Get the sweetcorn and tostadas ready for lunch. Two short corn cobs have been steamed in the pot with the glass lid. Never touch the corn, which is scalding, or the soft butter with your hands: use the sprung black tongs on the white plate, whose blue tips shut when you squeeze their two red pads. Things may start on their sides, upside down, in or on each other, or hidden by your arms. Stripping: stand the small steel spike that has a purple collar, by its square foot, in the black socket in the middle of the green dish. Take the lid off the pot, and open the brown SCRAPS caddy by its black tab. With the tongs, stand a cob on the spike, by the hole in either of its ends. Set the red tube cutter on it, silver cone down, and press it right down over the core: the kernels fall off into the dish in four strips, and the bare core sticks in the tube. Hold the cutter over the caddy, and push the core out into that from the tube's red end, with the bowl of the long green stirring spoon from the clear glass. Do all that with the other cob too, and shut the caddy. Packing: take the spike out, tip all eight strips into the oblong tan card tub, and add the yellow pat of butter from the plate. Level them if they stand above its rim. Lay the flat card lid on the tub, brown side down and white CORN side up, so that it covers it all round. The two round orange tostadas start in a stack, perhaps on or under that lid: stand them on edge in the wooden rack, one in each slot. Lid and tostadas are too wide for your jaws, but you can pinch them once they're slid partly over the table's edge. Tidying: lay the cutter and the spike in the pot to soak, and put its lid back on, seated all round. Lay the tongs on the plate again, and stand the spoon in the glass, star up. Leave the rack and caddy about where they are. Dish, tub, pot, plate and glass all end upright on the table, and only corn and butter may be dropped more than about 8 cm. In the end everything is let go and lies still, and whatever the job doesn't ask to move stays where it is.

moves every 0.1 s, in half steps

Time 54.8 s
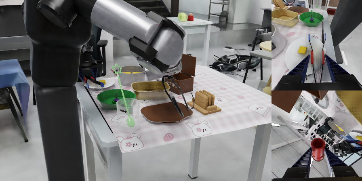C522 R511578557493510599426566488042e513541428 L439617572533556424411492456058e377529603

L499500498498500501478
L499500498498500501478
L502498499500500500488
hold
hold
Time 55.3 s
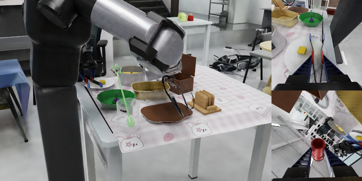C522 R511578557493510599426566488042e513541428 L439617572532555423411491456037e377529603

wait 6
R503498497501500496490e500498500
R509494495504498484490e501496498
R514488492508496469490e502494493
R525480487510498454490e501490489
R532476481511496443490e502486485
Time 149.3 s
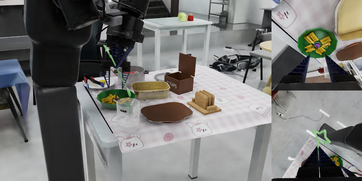C522 R480563449470590468417491555004e504479406 L475606517497597475599500487056e459519598

R493500483e493500491
R499500496
hold
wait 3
R497522505498502499496
R495544512497504497496
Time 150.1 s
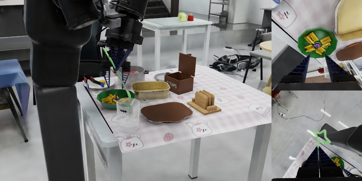C522 R480566449472590467416494555004e505480407 L475606517497597475599500487056e459519598

R495560512
R499560511
R498552509
R499530504
R499526504e511502518
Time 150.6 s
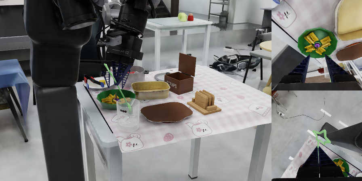C522 R480578451472590467416494555004e512484413 L475606517497597475599500487056e459519598

R502530508e512504521
R504526505
R501522504
R499518502
R499516504
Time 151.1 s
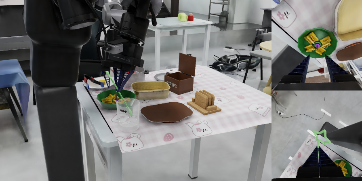C522 R481583453472590467416494555004e514486417 L475606517497597475599500487056e459519598

R499516504
R501516502
R501514502
R499510502
R499506502e504514499
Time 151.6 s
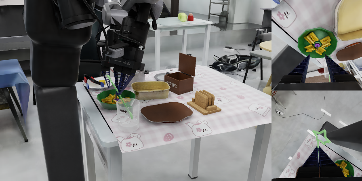C522 R481586453472590466417494555004e516488419 L475606517497597475599500487056e459519598

Re503512497
hold
hold
hold
R500500500500500500526
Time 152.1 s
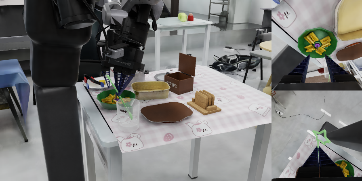C522 R481587453471590466417494555008e516489418 L475606517497597475599500487056e459519598

R500500500500500500526
R500500500500500500518
hold
hold
hold
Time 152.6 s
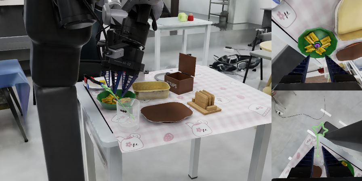C522 R481587453471590466417494555029e516489418 L475606517497597475599500487056e459519598

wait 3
R507478509
R513456517
R515468517
R508490508
hold
